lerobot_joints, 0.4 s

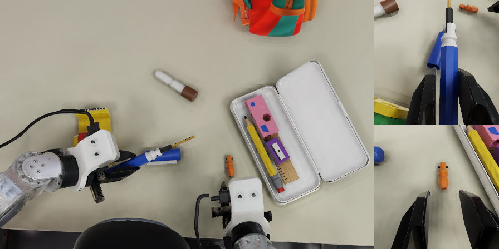R joints 4 -44 23 -53 60 36 -51, 215 -110 30, 80 16 -58, 19 -98 -1, 26. L joints -28 67 -23 -28 -54 39 -26, 239 60 54, 27 -78 -56, -91 -39 10, 16. Camera 60 -42 913, 28 2 -96, 6 -100 0
{"right_j1.pos": 3.7, "right_j2.pos": -44.5, "right_j3.pos": 23.2, "right_j4.pos": -53.2, "right_j5.pos": 59.9, "right_j6.pos": 36.2, "right_j7.pos": -50.8, "right_grip.pos": 33, "left_j1.pos": -28.5, "left_j2.pos": 67.1, "left_j3.pos": -23.4, "left_j4.pos": -28.1, "left_j5.pos": -53.9, "left_j6.pos": 39.0, "left_j7.pos": -25.9, "left_grip.pos": 20}

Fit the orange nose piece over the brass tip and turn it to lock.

{"right_j1.pos": 0.0, "right_j2.pos": -42.1, "right_j3.pos": 24.7, "right_j4.pos": -47.4, "right_j5.pos": 57.6, "right_j6.pos": 35.9, "right_j7.pos": -48.3, "right_grip.pos": 34, "left_j1.pos": -28.5, "left_j2.pos": 67.1, "left_j3.pos": -23.4, "left_j4.pos": -28.1, "left_j5.pos": -53.9, "left_j6.pos": 39.0, "left_j7.pos": -25.9, "left_grip.pos": 0}
